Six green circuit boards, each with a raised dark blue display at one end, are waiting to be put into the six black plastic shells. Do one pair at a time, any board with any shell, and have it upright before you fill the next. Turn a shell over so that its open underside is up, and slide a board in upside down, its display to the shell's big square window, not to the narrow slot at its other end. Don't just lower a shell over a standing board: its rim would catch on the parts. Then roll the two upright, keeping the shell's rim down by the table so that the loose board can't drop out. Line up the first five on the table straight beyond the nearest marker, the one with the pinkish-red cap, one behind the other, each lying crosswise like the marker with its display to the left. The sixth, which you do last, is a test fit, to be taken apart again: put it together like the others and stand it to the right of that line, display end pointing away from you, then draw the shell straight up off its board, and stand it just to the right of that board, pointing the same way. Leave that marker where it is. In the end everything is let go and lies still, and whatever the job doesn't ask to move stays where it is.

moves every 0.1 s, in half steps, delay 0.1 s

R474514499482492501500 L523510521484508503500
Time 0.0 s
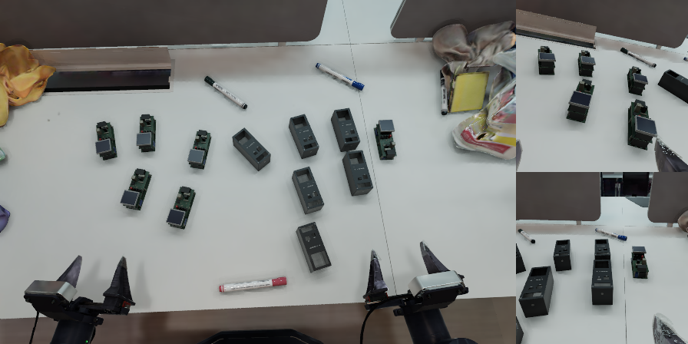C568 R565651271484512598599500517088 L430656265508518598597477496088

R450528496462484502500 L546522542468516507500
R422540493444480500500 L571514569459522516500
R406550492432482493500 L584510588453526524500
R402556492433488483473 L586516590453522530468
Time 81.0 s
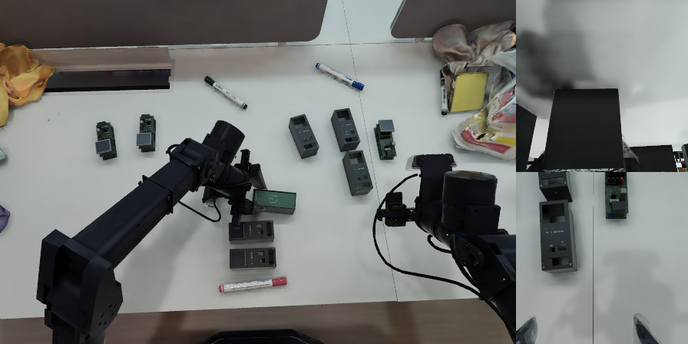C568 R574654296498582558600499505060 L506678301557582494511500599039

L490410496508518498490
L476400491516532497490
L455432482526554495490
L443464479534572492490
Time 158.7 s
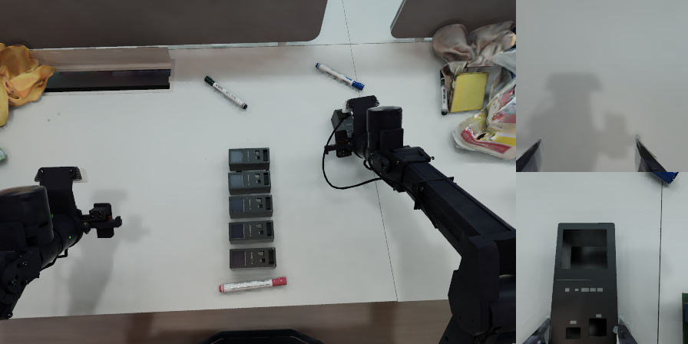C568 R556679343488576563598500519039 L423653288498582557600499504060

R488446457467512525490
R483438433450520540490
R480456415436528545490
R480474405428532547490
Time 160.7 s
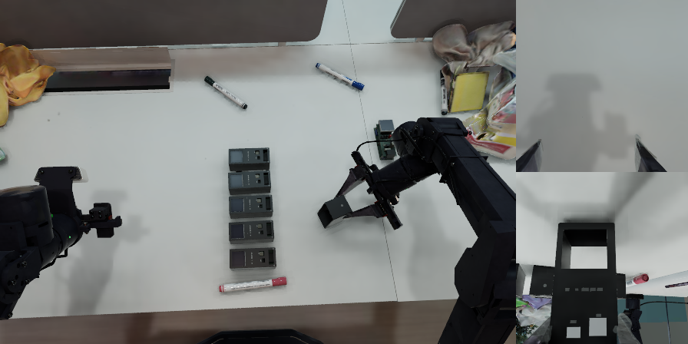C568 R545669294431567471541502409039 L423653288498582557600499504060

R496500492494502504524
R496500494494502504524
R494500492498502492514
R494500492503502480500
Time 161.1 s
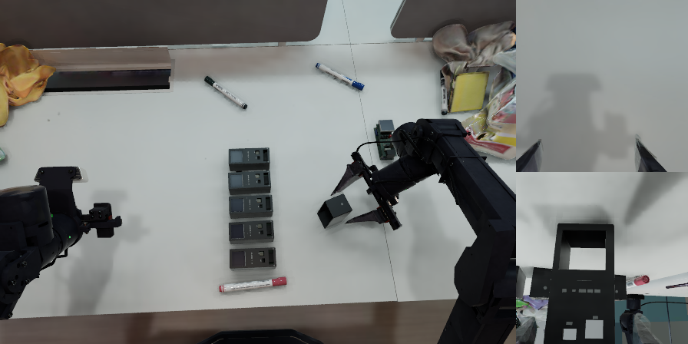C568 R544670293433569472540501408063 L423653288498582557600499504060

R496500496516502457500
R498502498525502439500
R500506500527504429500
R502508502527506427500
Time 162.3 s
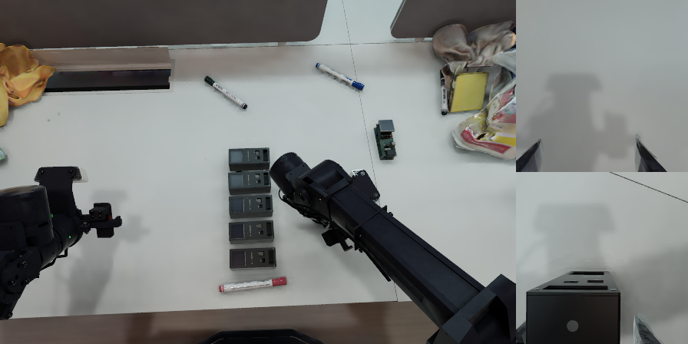C568 R541672292547586521541500409063 L423653288498582557600499504060

R514488501531504429500
R514484503529502437500
R514484503520502461500
R512486501509500480500
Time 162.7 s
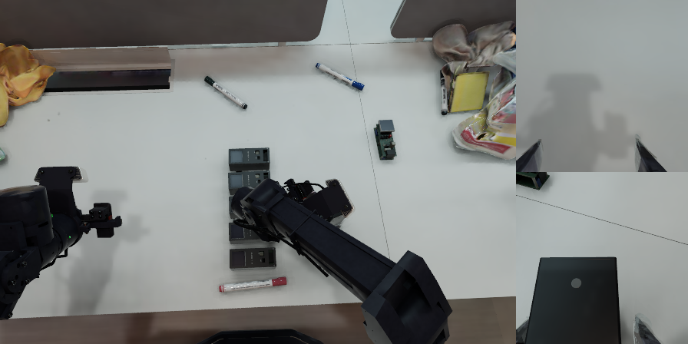C568 R542672292574560532540499408063 L423653288498582557600499504060

R508486504504498492500
R508488504502498494500
R508490504502498494500
R508490502502498494500
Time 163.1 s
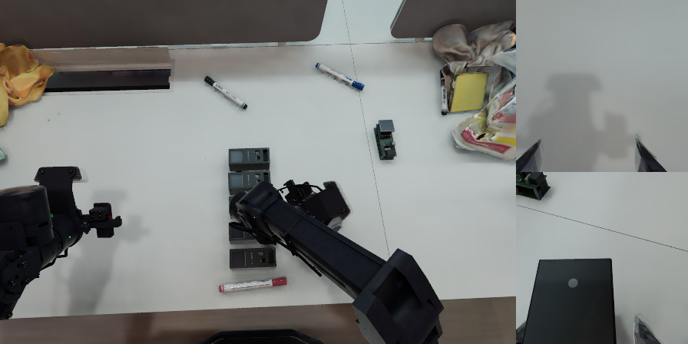C568 R542671292575558532539500408063 L423653288498582557600499504060

R506492502502498494500
R504494500
hold
hold
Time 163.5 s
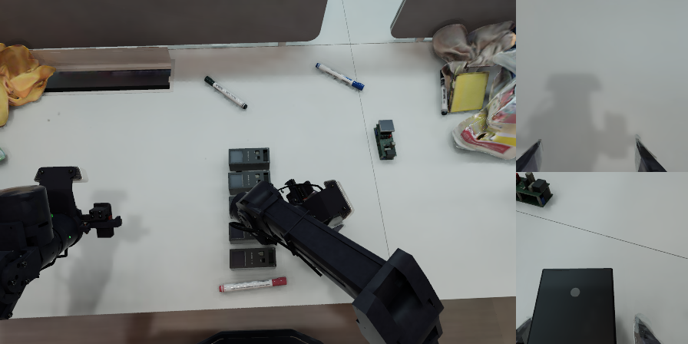C568 R543671292575557533540500408063 L423653288498582557600499504060

hold
hold
R496500502500500500460
R492500504500498500460
R494500504500498500460
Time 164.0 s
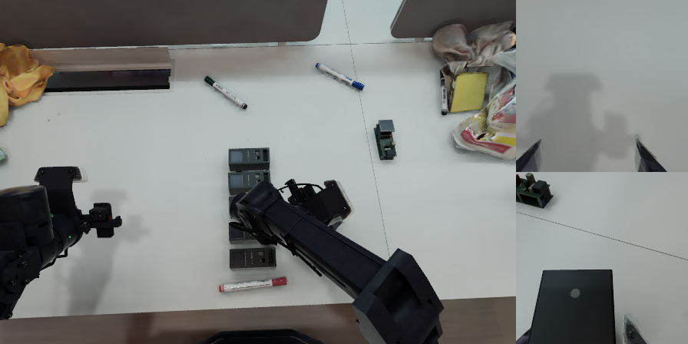C568 R542670293575557534540501408039 L423653288498582557600499504060

R496504502498500500461
R498484500494502504461
R500462500490506508461
R500464498479516531490
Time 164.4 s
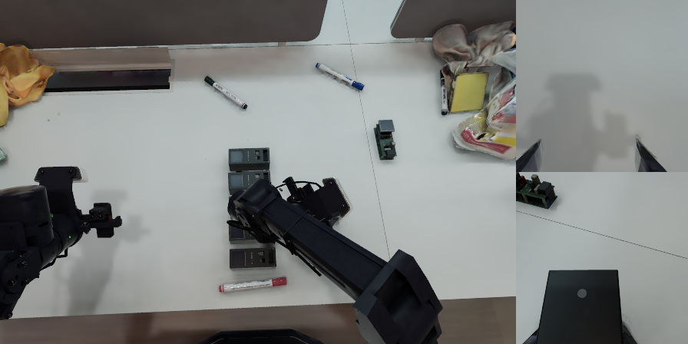C568 R541667293574559532539500408039 L423653288498582557600499504060

R502474496472526555490
R498494496463526566490
R490510496459522570490
R482520497455518572490
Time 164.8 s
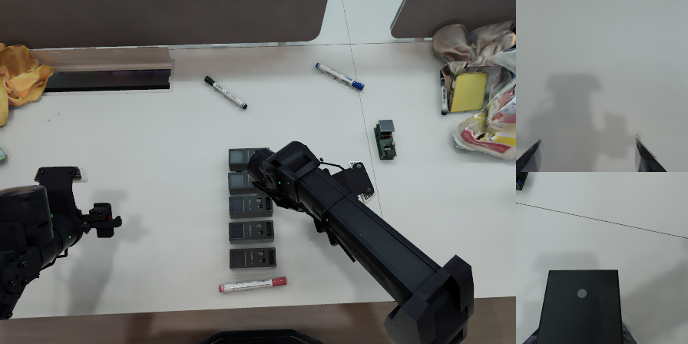C568 R543663294551586506523493403039 L423653288498582557600499504060

R478520497455516572490
R480520499463512574490
R478524497467510579490
R474522505484506583490
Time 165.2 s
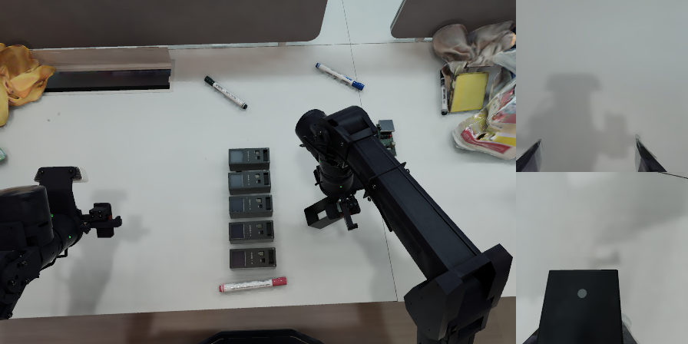C568 R542667293508597479518478404039 L423653288498582557600499504060

R474516509500506588490
R471522517514502585490
R469528521522502583490
R473534521521500559490
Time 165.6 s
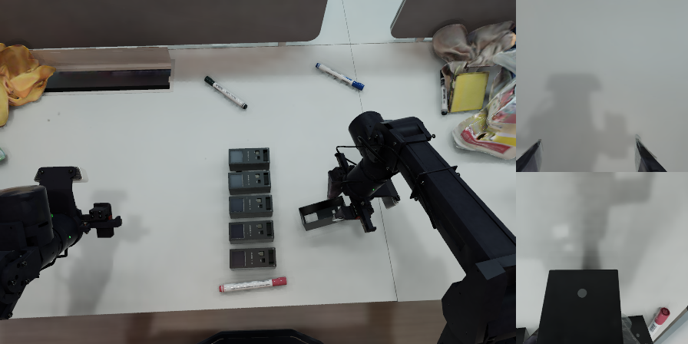C568 R540674293460590480521488403039 L423653288498582557600499504060

R477530521518498541490
R481520517513496525490
R485514513509498516490
R488508509506498510508
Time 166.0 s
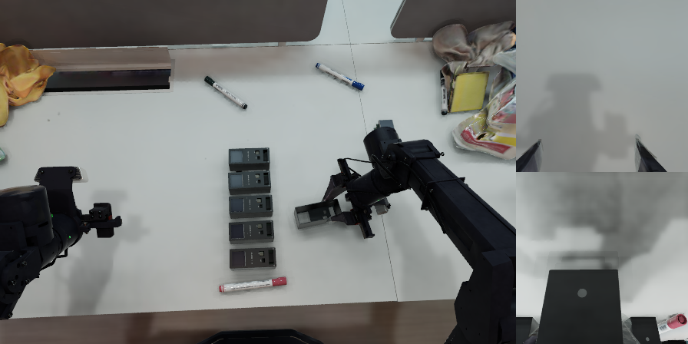C568 R539679294448584486523498403039 L423653288498582557600499504060

R488502507502500510500
R490500506502500508518
R490500506502500508518
R490462506502500508511
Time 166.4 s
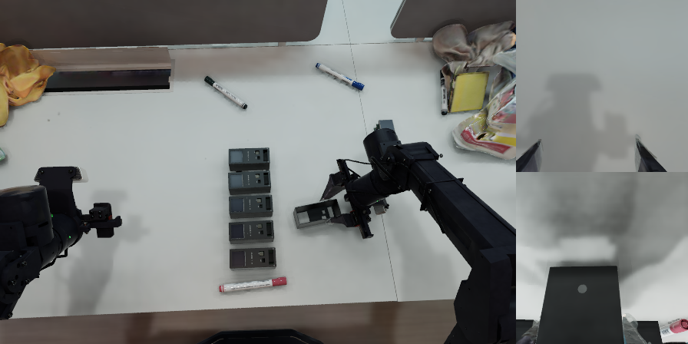C568 R539680295448584487523499403056 L423653288498582557600499504060

R490424504502500508500
R509422516520488503500
R527438527536476500500
R546472542552466490500
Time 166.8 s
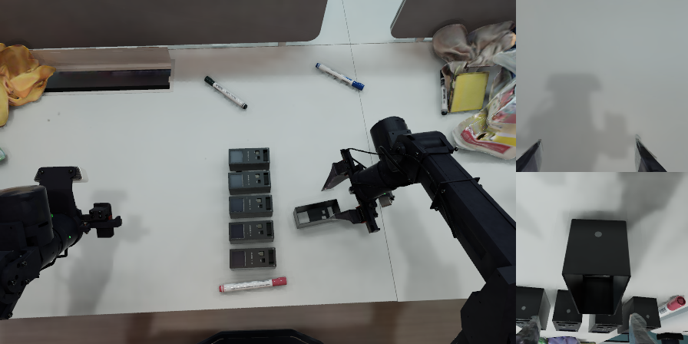C568 R540668297448585492529509405057 L423653288498582557600499504060

R556486553563458485500
R557494559567454479500
R559498561567452475500
R559498563565450469500
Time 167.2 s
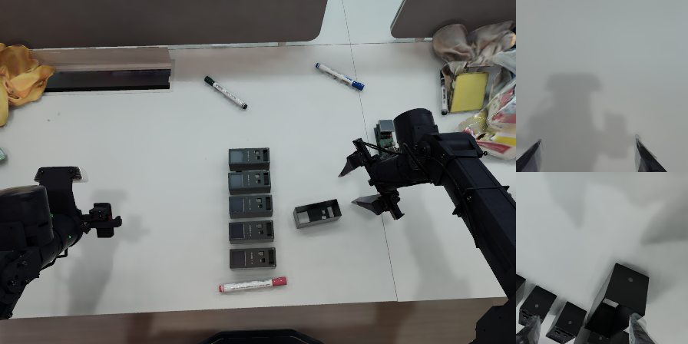C568 R552667306458590512555536424057 L423653288498582557600499504060

R561498567564450465500
R561498567562452461500
R561498567560452457500
R561494569558452453500
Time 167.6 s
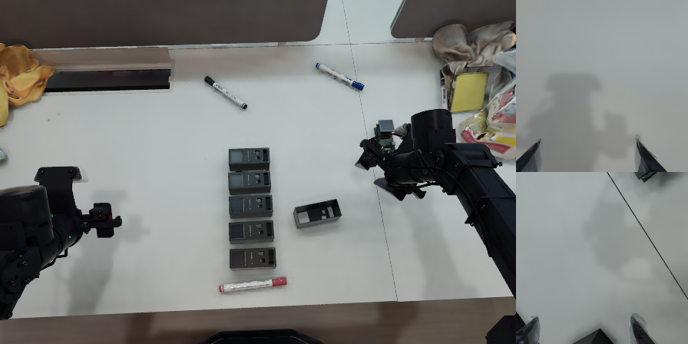C568 R564669316473590534582540459057 L423653288498582557600499504060

R563492571556454448500
R563492569552458446500
R561490569549460444500
R549488560538468452500
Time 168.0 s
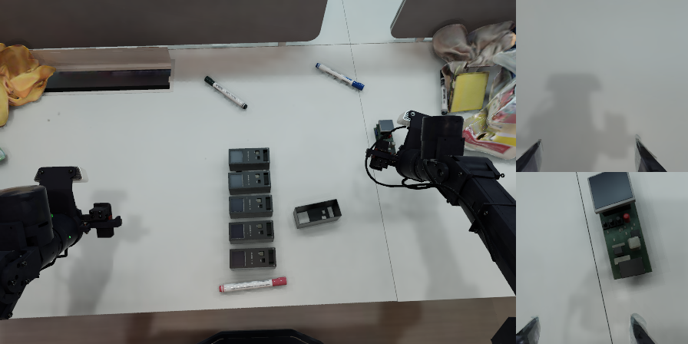C568 R576670327490583555598517492057 L423653288498582557600499504060

R540488550530474459500
R521492531519484477500
R507494518510492490500
R501492512506496498500
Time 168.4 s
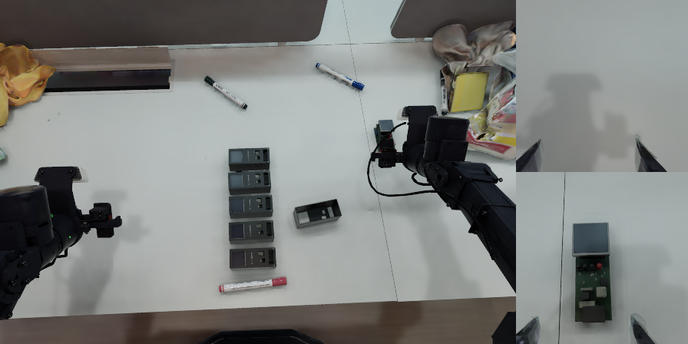C568 R580670332497578563600500504057 L423653288498582557600499504060

R500494510
R500494510
R500494510
R500494510
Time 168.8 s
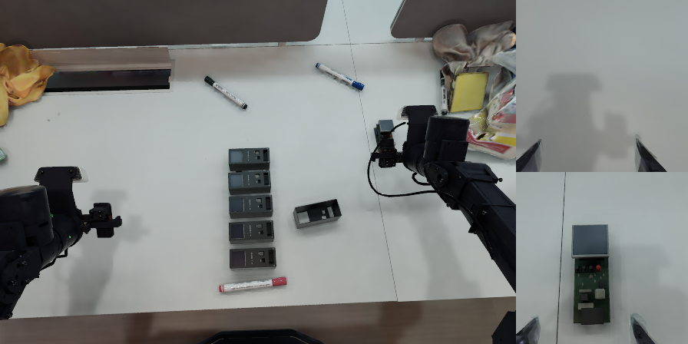C568 R581670332497578563600500505057 L423653288498582557600499504060

R500496508
R498496504
hold
hold
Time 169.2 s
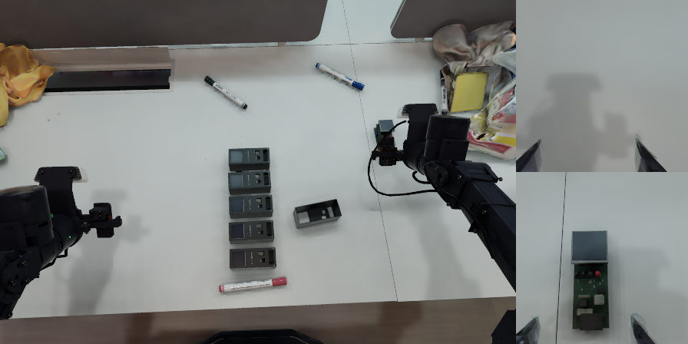C568 R581669333497577564600500505057 L423653288498582557600499504060

R500518510
R499540518504498500500
R499558518
R499562514
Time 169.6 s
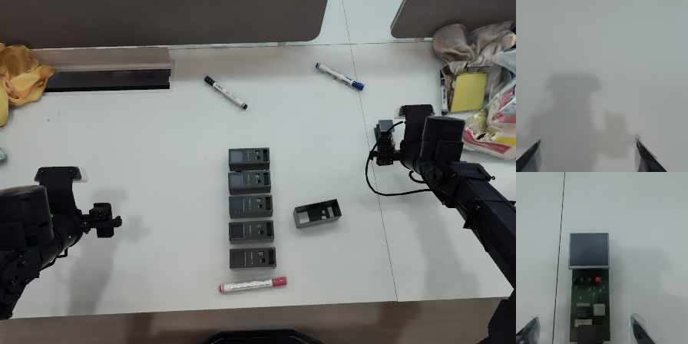C568 R581676335496576565600500506057 L423653288498582557600499504060

R499548512
R498536508
R498518504500500500460
R498508500500500500460
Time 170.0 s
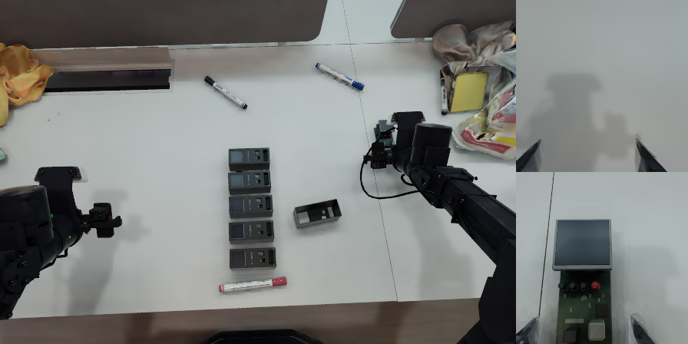C568 R581683337496576565600500506042 L423653288498582557600499504060

R498504498500500500460
R500504498500500500466
R498480492494502504466
R497458486490502508466
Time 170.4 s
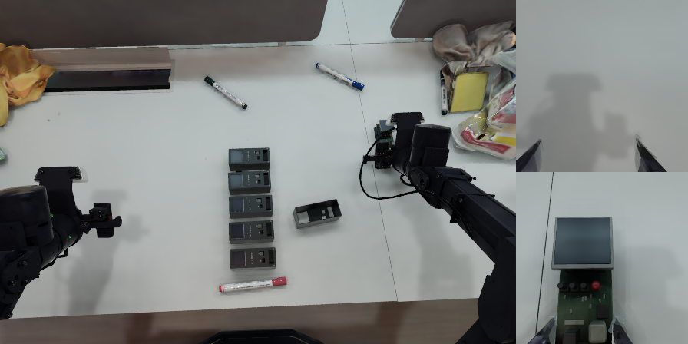C568 R581683337496576564600500506034 L423653288498582557600499504060

R492440454469512525490
R489434429452522540490
R486450407440530549490
R482468399434534551490
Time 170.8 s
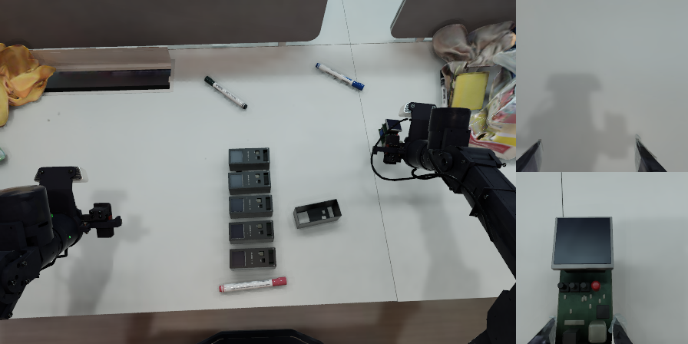C568 R579671328485587546598520493034 L423653288498582557600499504060

R481476397432538549490
R480478403432540547490
R480480403430544547490
R480476405430546545490
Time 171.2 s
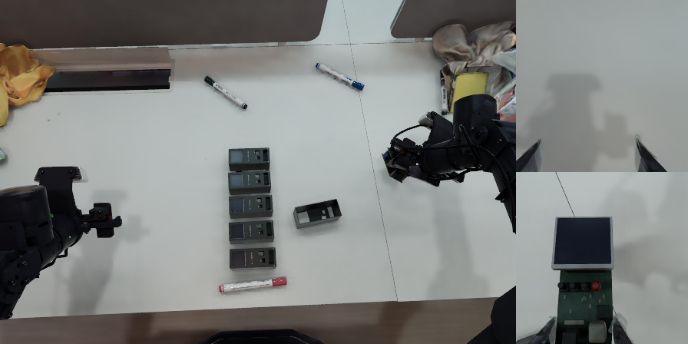C568 R577665312466593515583537458034 L423653288498582557600499504060

R478474407430548543490
R478474409430548541490
R478478411430550539490
R478478415432552537490
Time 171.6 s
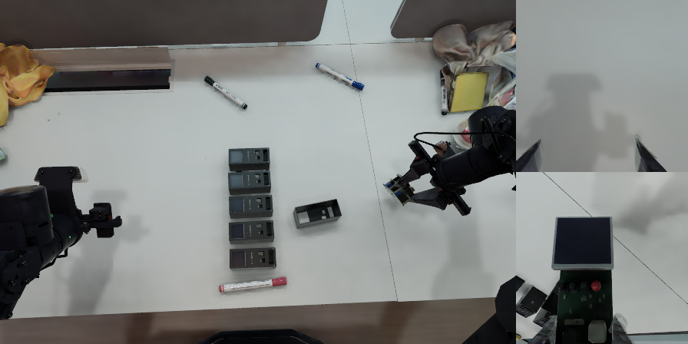C568 R575661297446584493556529423034 L423653288498582557600499504060

R477498423434550533490
R479516429437548531490
R484530451455534522490
R489538471471522515490
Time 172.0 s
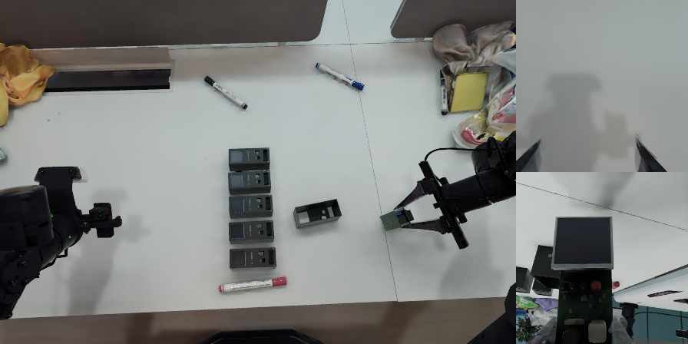C568 R573665285429569483528505404034 L423653288498582557600499504060

R491530488486510509490
R492520494492506508490
R492506494494504506508
R492500494494504506500
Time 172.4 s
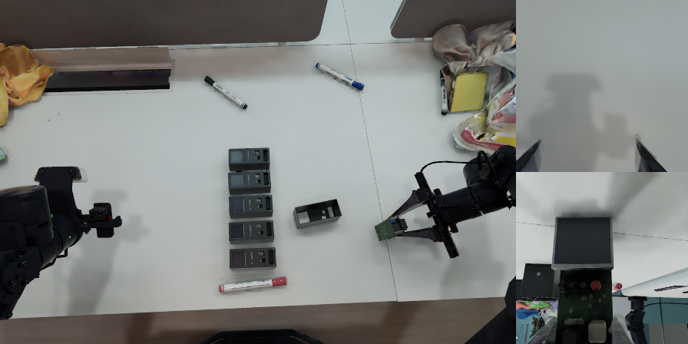C568 R572670284427566484524503403034 L423653288498582557600499504060

R494498494494502504524
R494498492494502504524
R494498490496502490514
R492500490499502476500
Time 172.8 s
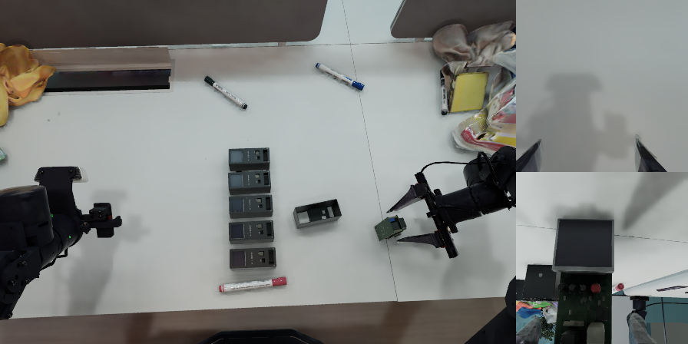C568 R572671284427567484523502403057 L423653288498582557600499504060

R496502496508500448500
R500506496511502432500
R506508500515504423500
R510510502516508419500
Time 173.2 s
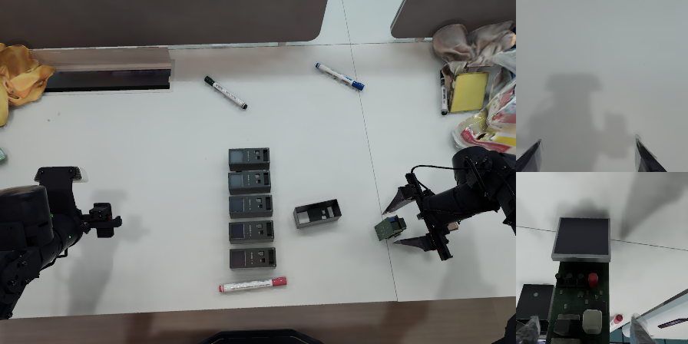C568 R570671284458590491526502403058 L423653288498582557600499504060

R512510503518508419500
R512508501518508419500
R516506501520508417500
R516504501520508417500
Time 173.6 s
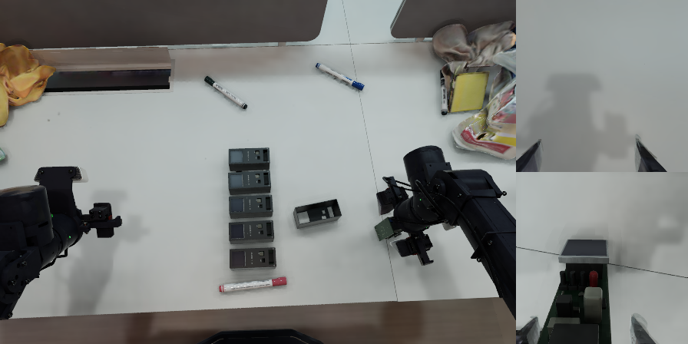C568 R570673283508600502526500404058 L423653288498582557600499504060

R518500501522508415500
R520500501522508415500
R520498499522506415500
R520494499522506413500
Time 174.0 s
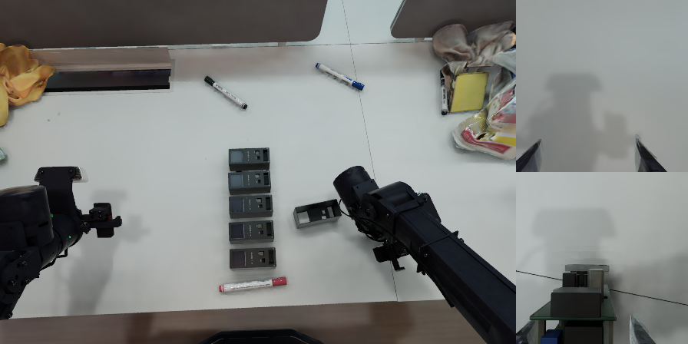C568 R570675284555582514525499403058 L423653288498582557600499504060

R516490499519504423500
R514486501521502431500
R514482503514502457500
R512482503509500478500
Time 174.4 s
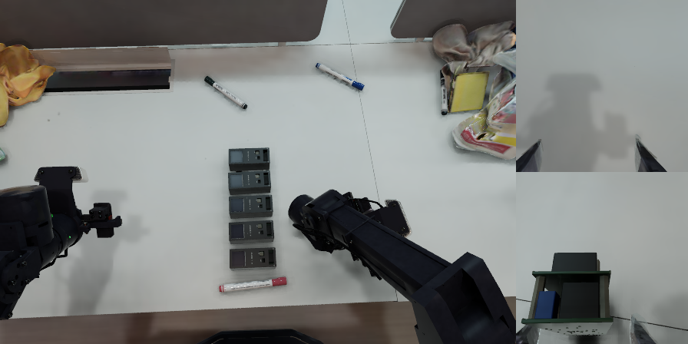C568 R570676283583553519523499403058 L423653288498582557600499504060

R510482504504498490500
R508486502502496492500
R508488502500498492500
R508488502500498492500
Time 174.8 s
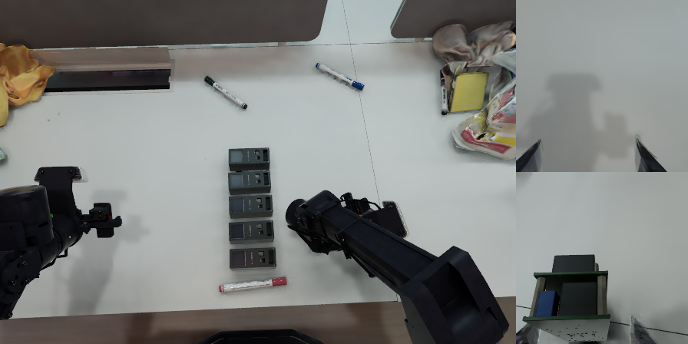C568 R571675284584551519523500403058 L423653288498582557600499504060

R506490500
R504496500
hold
hold
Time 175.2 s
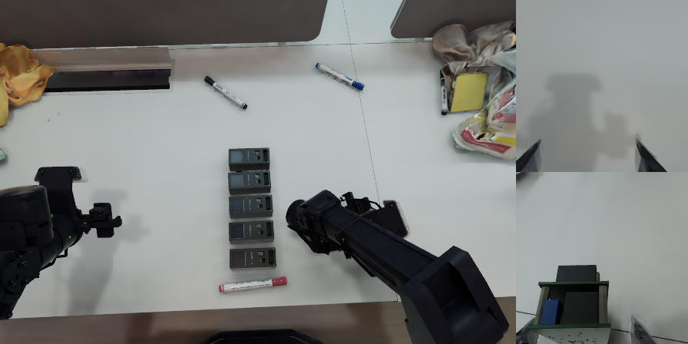C568 R572674284585549520523500403058 L423653288498582557600499504060

hold
R498500502500498500460
R496498506500498500460
R498500504500500500460
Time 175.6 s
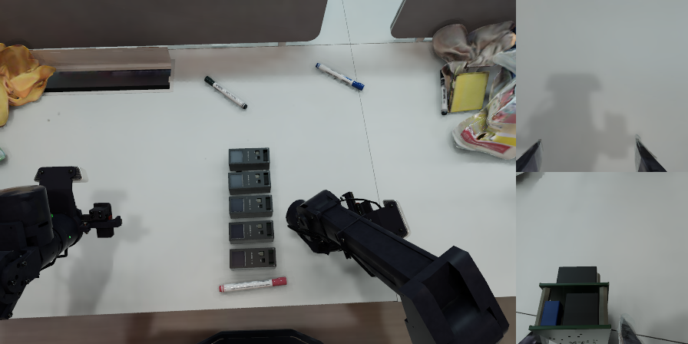C568 R571673284585549521524500403034 L423653288498582557600499504060

R500502502498500500466
R492480502496504508466
R484458503491506518466
R462444506482514545490
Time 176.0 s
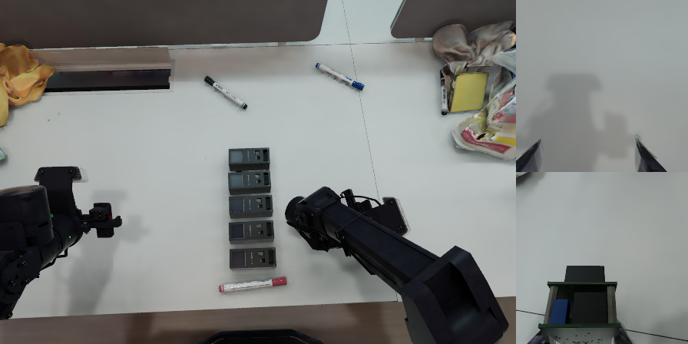C568 R570670286583553519522501402034 L423653288498582557600499504060

R442440505475520569490
R432444505474516583490
R428448503476508587490
R422450507486498589490
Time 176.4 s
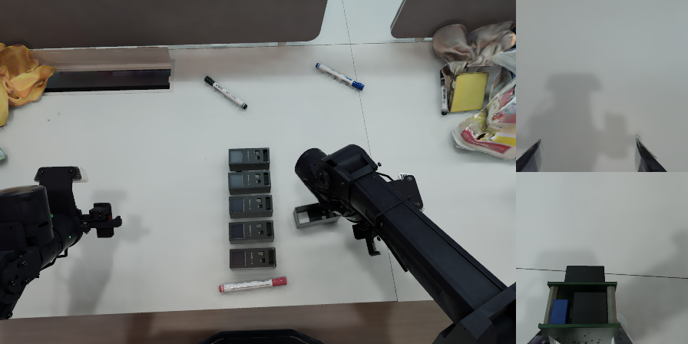C568 R559659289549587502511496401034 L423653288498582557600499504060

R417450510494492590490
R415454516506482590490
R415456520514478591490
R417484524522472583490
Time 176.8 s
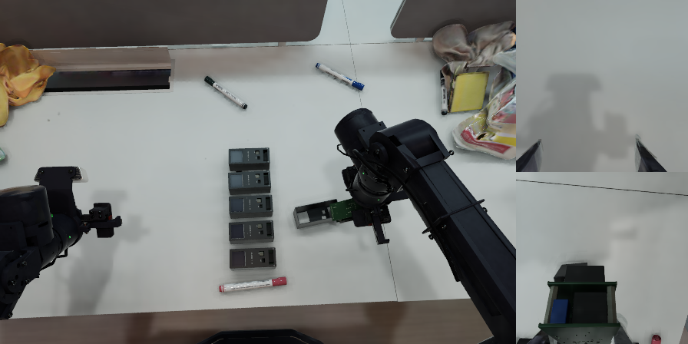C568 R546650290497600503516503401034 L423653288498582557600499504060

R421510525527470577490
R439540523522476555490
R457552522518484535490
R473544517515490519490
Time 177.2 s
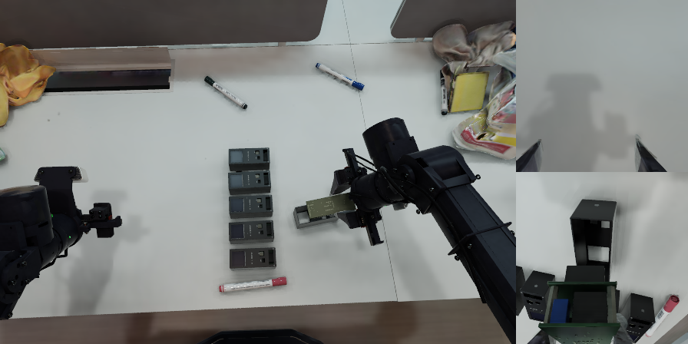C568 R538661292464593509525518405034 L423653288498582557600499504060

R479526515511494515490
R481502515509496512490
R483492511508496510490
R486488509506496508490
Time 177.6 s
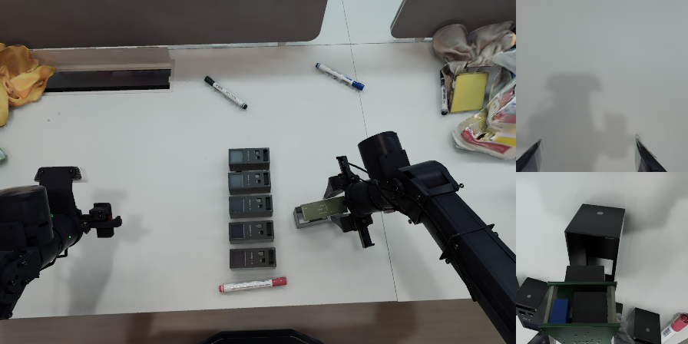C568 R537664293463592511525521405034 L423653288498582557600499504060

R486488507506496508490
R486490507506496508490
R486490507506496508490
R490490506504496506490
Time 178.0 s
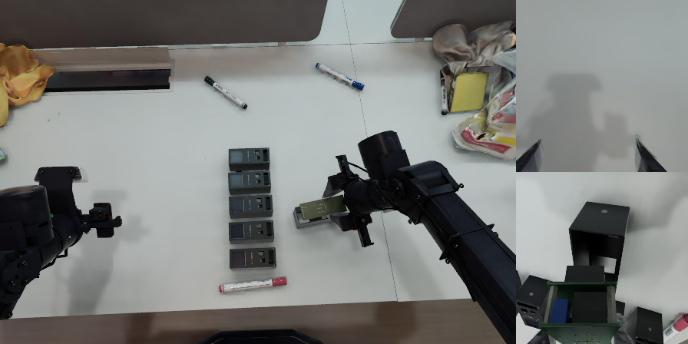C568 R536664293461591512525523406034 L423653288498582557600499504060

R494494504
R496494502
hold
hold
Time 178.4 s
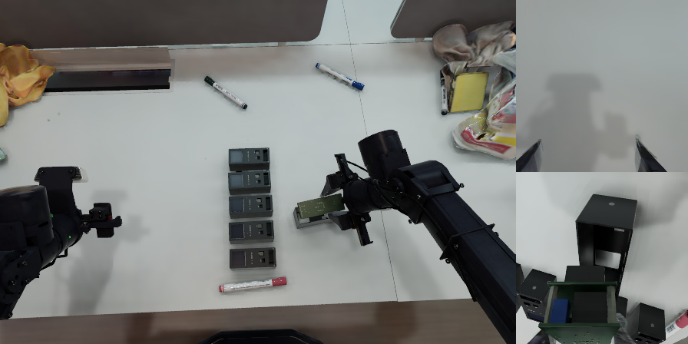C568 R535663293459591512526524406034 L423653288498582557600499504060

R500504500
R504510496502500502490
R502516496
R500518498
R496512494
